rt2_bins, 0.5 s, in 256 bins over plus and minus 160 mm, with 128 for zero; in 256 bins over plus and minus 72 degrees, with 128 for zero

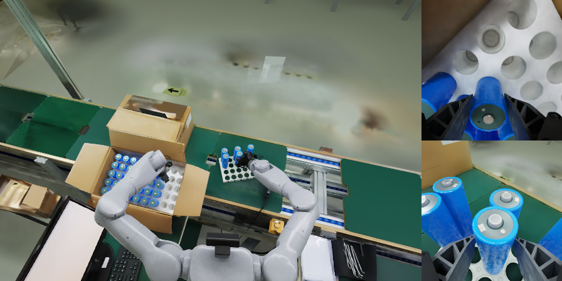R 646 -103 121, 68 44 -59, 53 -85 -1, 39. L 467 350 152, 17 6 -98, -75 -64 -17, 39. Camera -82 30 1354, 56 4 -83, 6 -100 0

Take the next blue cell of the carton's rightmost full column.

0 129 128 126 128 128 144 255 129 128 134 128 128 128 255
